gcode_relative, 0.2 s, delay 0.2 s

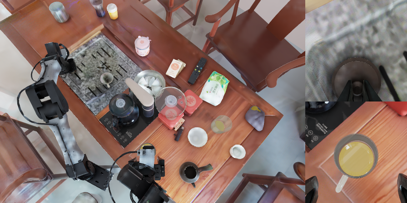R 160 91 123, 51 26 -82, 46 -89 0, 89. L 423 715 -13, 31 29 -90, 70 -72 1, 13. Camera 150 60 896, 30 14 -94, 43 -90 0

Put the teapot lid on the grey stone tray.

T1 G91 G1 X8.3 Y5.2 Z-15.2 A0.0 B0.0 C0.0 S88.4
T2 G91 G1 X0.0 Y0.0 Z0.0 A0.0 B0.0 C0.0 S31.5
